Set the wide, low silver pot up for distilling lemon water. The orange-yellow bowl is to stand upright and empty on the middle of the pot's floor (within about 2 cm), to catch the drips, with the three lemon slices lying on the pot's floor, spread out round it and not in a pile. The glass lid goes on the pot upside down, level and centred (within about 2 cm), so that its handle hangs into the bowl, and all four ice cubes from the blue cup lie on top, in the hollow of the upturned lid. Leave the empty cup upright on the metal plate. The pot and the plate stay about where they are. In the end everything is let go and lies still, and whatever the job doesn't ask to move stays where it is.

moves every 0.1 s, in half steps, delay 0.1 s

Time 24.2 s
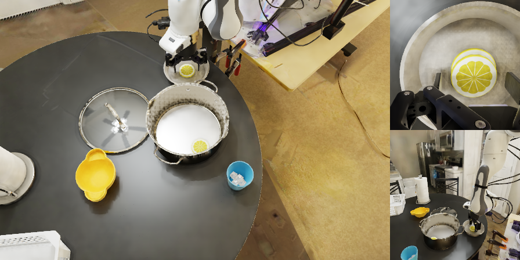C564 R495729421500600500600500509082e522562444

hold
hold
hold
hold
R500500500500500498460
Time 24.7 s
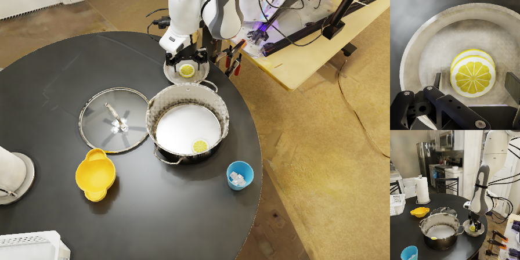C564 R495728421500600500600500509082e522562444

R500500500500500498460
R500500500500500498460
R500500500502500500460
R500500500502500500460
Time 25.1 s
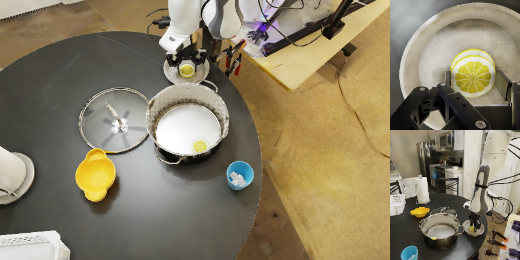C564 R495728421500600500600500508057e522562445

R502500500502500500460
R502500500502500500460
R502500500501500498460
hold
